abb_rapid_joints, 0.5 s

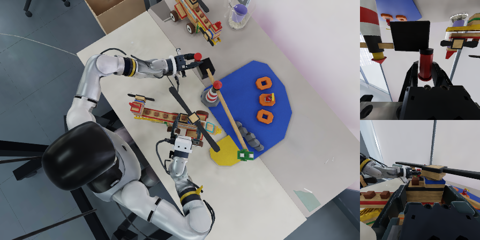R joints -83 -83 117 -41 59 -41 -37, 279 -49 222, 78 63 3, 63 -78 0, 63. L joints -90 54 -117 15 70 32 -6, 463 113 170, 91 -38 -15, 38 92 -1, 23. Camera 177 -135 900, 11 15 -98, 78 -63 0
T_ROB_R: MoveAbsJ [-82.6,-82.6,116.9,-41.5,58.6,-40.9,-37.2], vmax, fine, tool0;
T_ROB_R: g_MoveTo 63.2;
T_ROB_L: MoveAbsJ [-90.4,54.2,-116.9,15.0,69.6,31.8,-6.3], vmax, fine, tool0;
T_ROB_L: g_MoveTo 22.8;

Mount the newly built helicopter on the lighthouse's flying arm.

T_ROB_R: MoveAbsJ [-100.1,-103.0,115.4,-39.3,88.7,-25.6,0.7], vmax, fine, tool0;
T_ROB_R: g_MoveTo 29.7;
T_ROB_L: g_MoveTo 0.0;
